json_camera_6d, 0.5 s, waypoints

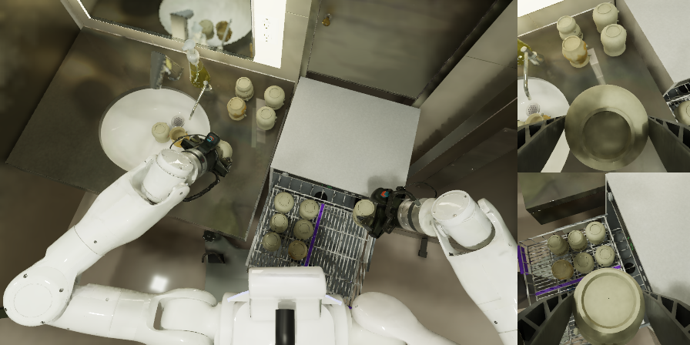R 283 97 930, -38 2 92, 58 -77 26, 50. L -120 -58 1005, 25 -23 94, 80 59 -7, 71. Camera 1135, -1 -31 -95
{"right": {"position": [0.283, 0.097, 0.930], "rotation": [-0.717, -0.639, -0.279, 0.584, -0.769, 0.259], "gripper": 0.050}, "left": {"position": [-0.120, -0.058, 1.005], "rotation": [0.538, -0.772, -0.339, 0.804, 0.591, -0.070], "gripper": 0.071}}

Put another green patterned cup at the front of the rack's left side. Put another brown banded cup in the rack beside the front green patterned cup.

{"right": {"position": [0.261, 0.126, 0.962], "rotation": [-0.838, -0.427, -0.341, 0.317, -0.888, 0.333], "gripper": 0.039}, "left": {"position": [-0.074, -0.014, 1.038], "rotation": [0.835, -0.290, -0.467, 0.356, 0.933, 0.058], "gripper": 0.060}}
